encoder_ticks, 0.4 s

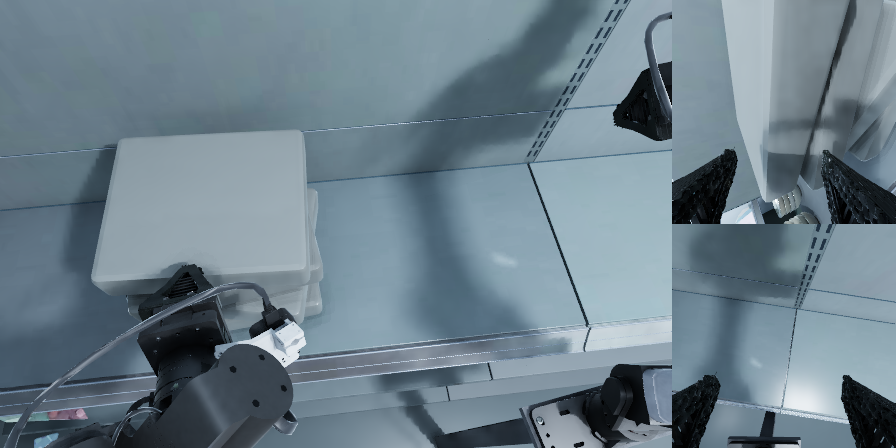R joints -14 77 99 -83 -7 -13, 279 -358 313, 48 1 -88, 0 -100 -1, 94. L joints -65 53 46 -42 -53 47, 221 165 229, 89 -1 -45, -45 1 -89, 66. Camera 43 60 677, 45 -11 -89, -24 -97 0
1884,2927,3176,1098,1969,1898,94,1314,2648,2569,1567,1441,2584,66

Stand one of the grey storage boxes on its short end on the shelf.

1884,2927,3176,1098,1969,1898,94,1441,2689,2493,1855,1494,2769,66
